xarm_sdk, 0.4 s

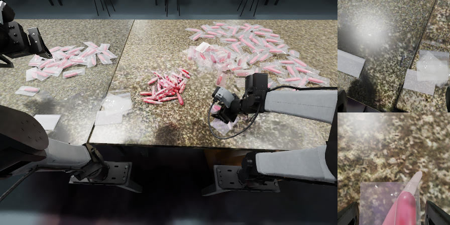R 272 -195 33, 42 45 -78, 84 -51 16, 65. L 233 406 314, 46 19 -87, 39 -92 1, 98. Camera -90 0 548, 55 3 -83, 4 -100 -2
right.set_servo_cartesian([271.5, -194.5, 32.8, 168.4, -36.9, 65.7])
right.set_gripper_position(562)
left.set_servo_cartesian([233.0, 405.9, 313.9, 179.4, -29.7, 23.4])
left.set_gripper_position(849)

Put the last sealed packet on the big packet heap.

right.set_servo_cartesian([271.3, -194.7, 31.8, 168.9, -36.8, 65.2])
right.set_gripper_position(463)
left.set_servo_cartesian([233.0, 405.7, 314.0, 179.4, -29.7, 23.4])
left.set_gripper_position(850)
